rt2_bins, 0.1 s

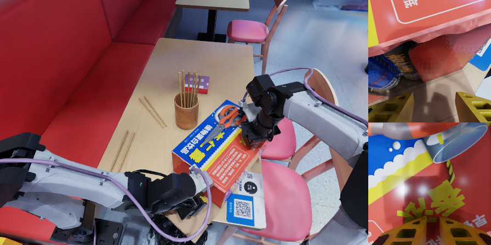R 321 -150 151, 19 10 -98, 45 -89 0, 12. L 140 -2 87, 47 -56 -68, -77 -63 -1, 40. Camera -122 -4 725, 64 11 -76, 16 -99 0

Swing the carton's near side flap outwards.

0 128 128 128 128 128 128 224 132 126 128 128 128 128 147
